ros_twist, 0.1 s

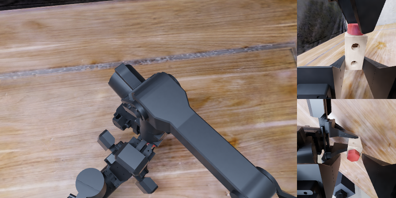R 304 -26 143, -6 4 -100, 71 -70 -8, 44. L 321 -14 81, 63 -76 -14, -77 -59 -25, 25. Camera 157 -4 766, 38 -4 -92, -11 -99 -1

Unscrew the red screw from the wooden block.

right_twist: {linear: {x: 0.017, y: 0.008, z: 0.004}, angular: {x: -0.09, y: -0.16, z: 0.31}}
right_gripper: {position: 0.044}
left_twist: {linear: {x: -0.020, y: -0.014, z: -0.007}, angular: {x: -0.40, y: 0.51, z: 0.09}}
left_gripper: {position: 0.000}
